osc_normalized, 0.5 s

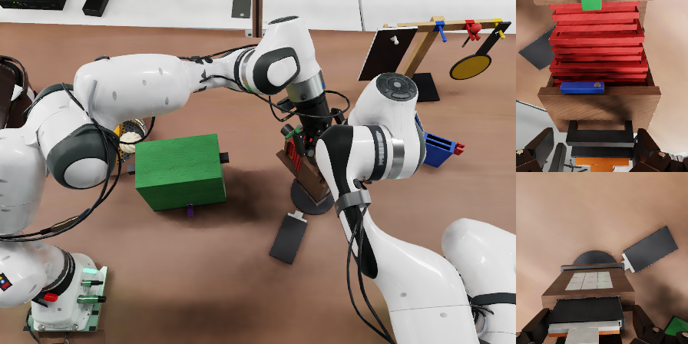R 247 -214 270, 4 5 -100, -62 79 1, 89. L 280 -188 278, -49 -37 -79, 61 -79 -1, 89. Camera -151 -7 1105, 42 0 -91, 2 -100 1

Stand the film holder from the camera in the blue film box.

[0.000, -0.004, 0.000, 0.002, -0.008, 0.006, 0.18, 0.004, 0.002, -0.004, -0.001, -0.001, 0.001, 0.27]
